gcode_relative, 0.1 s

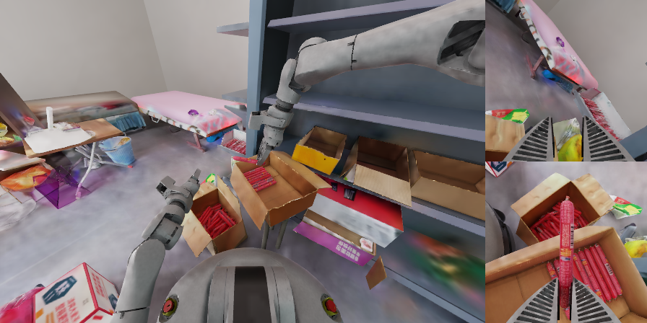R 560 -50 616, 9 24 -97, 100 0 10, 15. L 584 247 521, 97 2 -23, 19 -65 74, 39. Base. Camera 38 24 987, 81 0 -58, 0 -100 0

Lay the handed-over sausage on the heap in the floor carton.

T1 G91 G1 X2.3 Y15.1 Z0.9 A1.6 B0.0 C-1.5 S8.3
T2 G91 G1 X0.1 Y0.2 Z2.6 A0.0 B0.0 C0.0 S40.0
